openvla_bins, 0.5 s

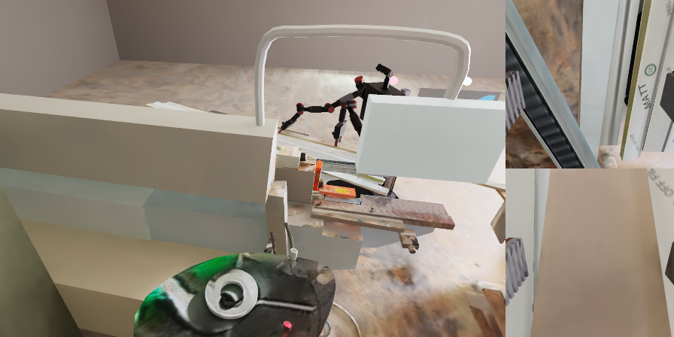R 276 -360 2909, -48 45 75, 63 -42 65, 70. L 636 -193 2297, 0 84 55, 54 -46 70, 70. Camera 1412, 0 -84 -55

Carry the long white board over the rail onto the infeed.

128 134 130 128 128 128 255 128 128 128 128 128 128 255
